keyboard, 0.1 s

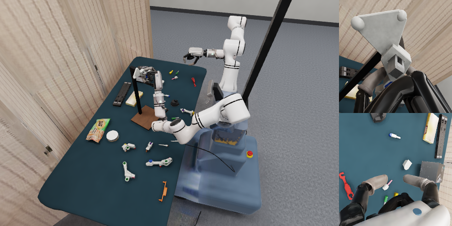R 128 815 1162, -54 82 -18, -84 -53 12, 27, tips 14 94 120, 4 121 150, -8 77 94, -25 82 78, -43 76 77. L -147 664 851, -75 14 65, 41 -67 62, 28, tips 19 95 117, 44 119 142, 34 76 79, 51 74 70, 61 81 51. Camera 1053, 0 76 64, 100 0 0

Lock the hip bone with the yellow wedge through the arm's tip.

R> z7 L> z7
